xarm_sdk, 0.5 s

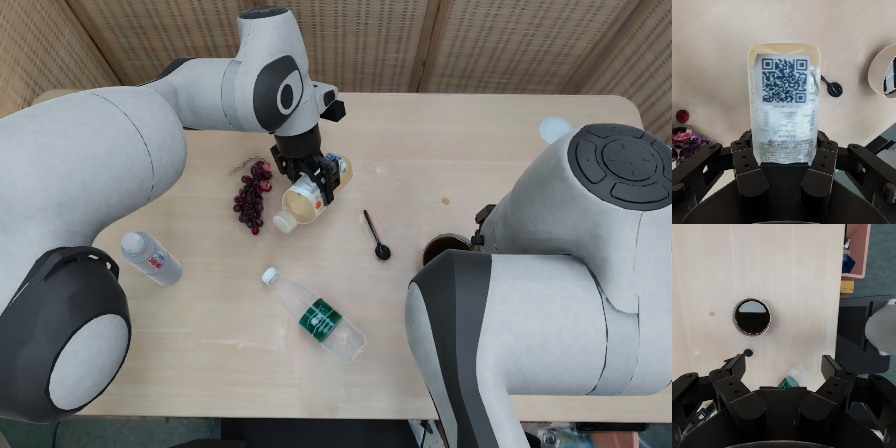R 339 -251 313, 1 -2 -100, -100 0 -1, 85. L 547 -17 117, -40 -18 -90, -47 -81 37, 57. Camera 194 -69 894, 35 1 -94, 3 -100 0
right.set_servo_cartesian([339.0, -251.0, 312.8, -179.3, -1.3, -90.0])
right.set_gripper_position(849)
left.set_servo_cartesian([546.6, -16.6, 116.6, 157.8, 13.6, -35.5])
left.set_gripper_position(575)

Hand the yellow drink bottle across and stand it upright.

right.set_servo_cartesian([342.8, -241.1, 317.2, -179.3, -1.3, -90.0])
right.set_gripper_position(680)
left.set_servo_cartesian([520.6, -7.0, 153.6, 141.8, 31.6, -20.8])
left.set_gripper_position(177)
